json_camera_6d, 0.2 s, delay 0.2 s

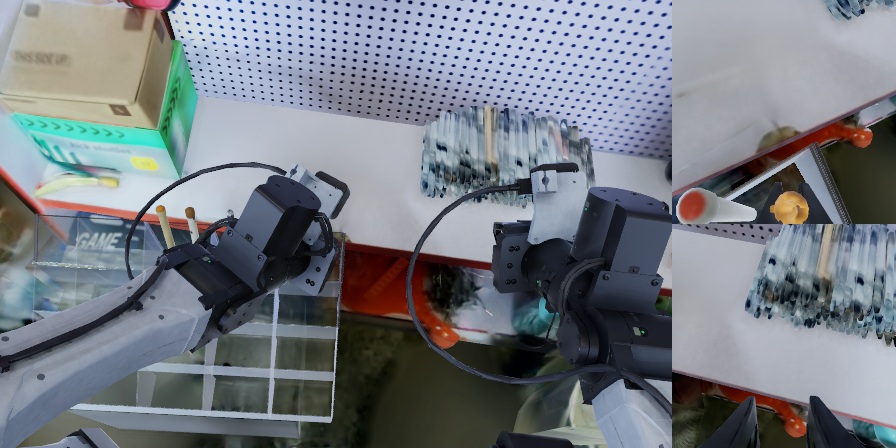R 208 7 614, -12 -37 92, 99 -8 9, 26. L -21 18 675, 38 -18 91, 85 45 -27, 8. Camera 701, 4 -46 -89
{"right": {"position": [0.208, 0.007, 0.614], "rotation": [-0.042, -0.926, -0.376, 0.992, -0.083, 0.094], "gripper": 0.026}, "left": {"position": [-0.021, 0.018, 0.675], "rotation": [0.357, -0.876, -0.325, 0.852, 0.448, -0.272], "gripper": 0.008}}

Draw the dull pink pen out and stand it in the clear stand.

{"right": {"position": [0.208, 0.007, 0.614], "rotation": [-0.042, -0.926, -0.376, 0.992, -0.083, 0.094], "gripper": 0.026}, "left": {"position": [-0.016, 0.016, 0.687], "rotation": [0.337, -0.871, -0.358, 0.850, 0.445, -0.282], "gripper": 0.028}}
